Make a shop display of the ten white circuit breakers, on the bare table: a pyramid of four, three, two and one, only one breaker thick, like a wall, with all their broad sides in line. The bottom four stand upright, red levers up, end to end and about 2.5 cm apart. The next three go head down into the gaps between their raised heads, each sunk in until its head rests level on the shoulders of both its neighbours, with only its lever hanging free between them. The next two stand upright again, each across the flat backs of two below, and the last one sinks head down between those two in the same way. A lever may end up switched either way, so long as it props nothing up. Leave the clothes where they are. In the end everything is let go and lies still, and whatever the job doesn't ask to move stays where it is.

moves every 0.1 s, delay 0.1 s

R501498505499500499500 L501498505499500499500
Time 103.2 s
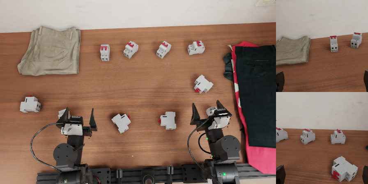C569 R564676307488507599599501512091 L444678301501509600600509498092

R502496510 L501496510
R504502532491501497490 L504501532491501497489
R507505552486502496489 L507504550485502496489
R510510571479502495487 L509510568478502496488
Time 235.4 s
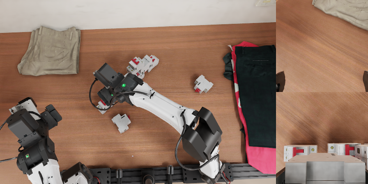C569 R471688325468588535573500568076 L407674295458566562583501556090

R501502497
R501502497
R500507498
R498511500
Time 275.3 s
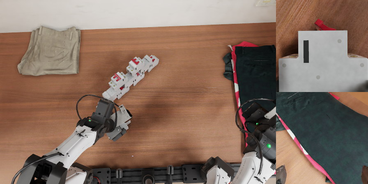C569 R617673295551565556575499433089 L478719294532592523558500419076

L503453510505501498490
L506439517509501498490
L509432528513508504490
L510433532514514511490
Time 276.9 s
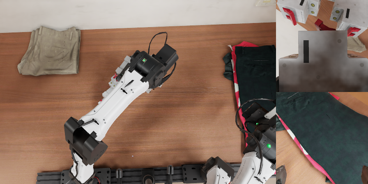C569 R617673295551565556575499433089 L488660337451565558437520425076

L493499523505507533490
L494503513505505521490
L494503505503503514490
L494499501502502510490
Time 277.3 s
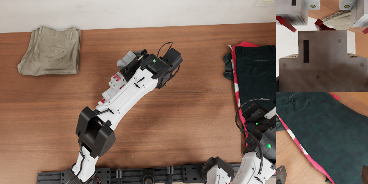C569 R617673295551565556575499433089 L488665344440548564428502431076

L495490501504501507490
L495487501504500506490
L496485501505500505490
L496485501505500504490
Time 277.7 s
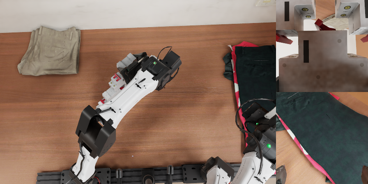C569 R617673295551565557575499433089 L488667344439547564427498432076

L496485501504500504490
L496485501504500504490
L496485501504500504490
L497485501504500504490
L495485502507499505490
L494484503510499506490
L493491502509498506490
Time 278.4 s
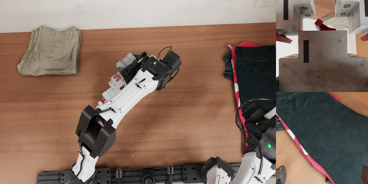C569 R617673295551565557575499433089 L488667345439546564427498432076

L493496500508498505490
L495495500507499504490
L495495500507499503490
L495493499506499503490
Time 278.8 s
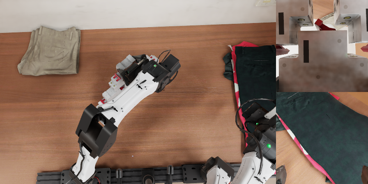C569 R617673295551565557575499433089 L487671345437543565428498431076

L495491499506499503490
L497490500505500502490
L499492499503500500490
L499494498501500499490
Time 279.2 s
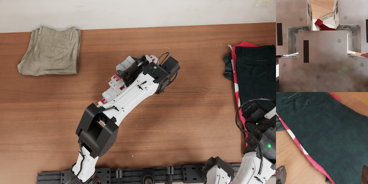C569 R617673295551565557575499433089 L487673345436541565428498431076

L499494498
L499494498
L499494498
L499494498
L499494498
L499494498
L500494499
L500494499
L500494499
L500501499500500500514
L500507500498500502514
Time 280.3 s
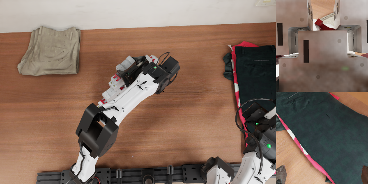C569 R617673295551565557575499433089 L487673345436541565428498431078

L500507500498500502509
L500506500
L500497500501500499500
L500488500504500496500
L501470499509501489500
L501452498514501483500
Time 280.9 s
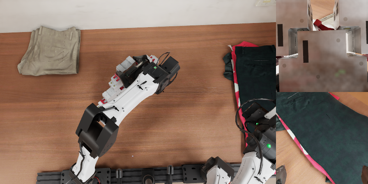C569 R617673295551565557575499433089 L487672345437542565428500431089

L495445493514500482500
L489451491512499485500
L484476489510496480500
L480496487509493475500
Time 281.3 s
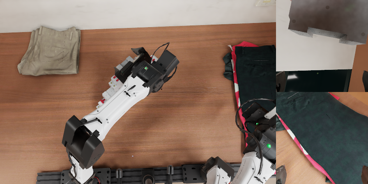C569 R617673295551565557575499433089 L486657343445543572430523433089

L472510481509487463500
L466513477511482453500
L465514473513477444500
L466514471514475440500
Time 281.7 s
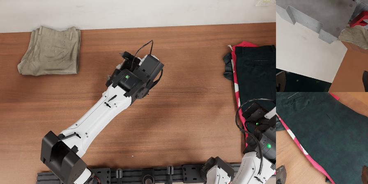C569 R617673295551565557575499433089 L477659336454553571452552429089

L468517471513472439500
L469519471512470438500
L471520471511467438500
L472520471511466438500
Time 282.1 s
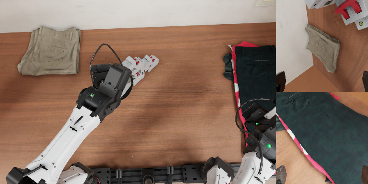C569 R617673295551565557575499433089 L464663326469566569512575434089

L473520472511464438500
L473520472511464439500
L474519473511463440500
L476519474511464441500
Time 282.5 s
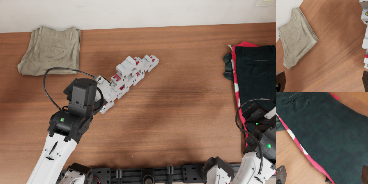C569 R617673295551565557575499433089 L450668316482569570574556463089

L482516478510469448500
L487513482508474455500
L496509490506483468500
L500506496504490479500
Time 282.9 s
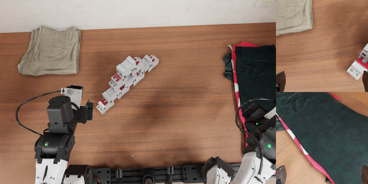C569 R617673295551565557575499433089 L441673307490567574599516499089

L503504500502495488500
L501503501500498493500
L500501501500499496500
hold
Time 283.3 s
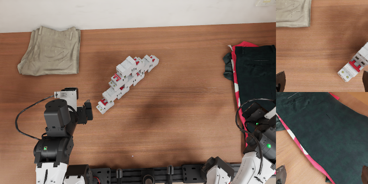C569 R617673295551565557575499433089 L442673307494566575600503505089

hold
L499501501
L498501501
L499501501
